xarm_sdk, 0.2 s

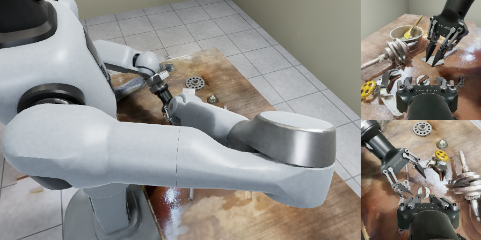R 329 40 98, 20 37 -91, 88 -47 0, 23. L 330 82 71, 31 -69 -65, -91 -41 0, 70. Camera 117 -453 849, 21 58 -79, 94 -34 0
right.set_servo_cartesian([328.8, 40.0, 98.3, -180.0, -24.9, 62.1])
right.set_gripper_position(195)
left.set_servo_cartesian([329.8, 82.4, 71.4, 179.9, -49.4, -65.9])
left.set_gripper_position(581)

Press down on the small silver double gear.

right.set_servo_cartesian([329.1, 40.1, 98.5, -180.0, -25.0, 62.1])
right.set_gripper_position(208)
left.set_servo_cartesian([331.4, 81.6, 75.0, 180.3, -49.8, -66.2])
